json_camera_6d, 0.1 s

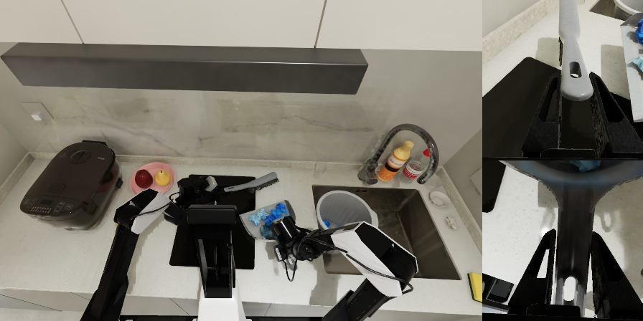R 155 314 867, -7 34 94, 94 -28 17, 26. L -49 121 1001, 88 -23 42, 45 69 -57, 21. Camera 989, 0 -63 -77
{"right": {"position": [0.155, 0.314, 0.867], "rotation": [-0.322, -0.898, 0.298, 0.944, -0.283, 0.169], "gripper": 0.026}, "left": {"position": [-0.049, 0.121, 1.001], "rotation": [0.162, -0.691, -0.705, 0.451, 0.687, -0.570], "gripper": 0.021}}

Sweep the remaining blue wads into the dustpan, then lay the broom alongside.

{"right": {"position": [0.186, 0.307, 0.864], "rotation": [-0.350, -0.891, 0.291, 0.934, -0.308, 0.181], "gripper": 0.000}, "left": {"position": [-0.046, 0.119, 1.000], "rotation": [0.161, -0.685, -0.710, 0.455, 0.690, -0.563], "gripper": 0.000}}
